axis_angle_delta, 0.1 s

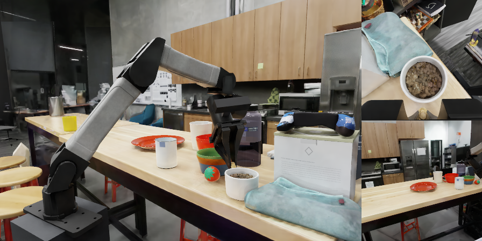R 318 -285 55, -46 -48 -74, -67 74 -7, 10. Camera -265 -484 263, 84 52 -13, 52 -85 -3

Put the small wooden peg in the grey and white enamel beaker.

position: -0.1 0.9 2.7; rotation: -0.55 -0.75 0.37 3.0; gripper: 0.0
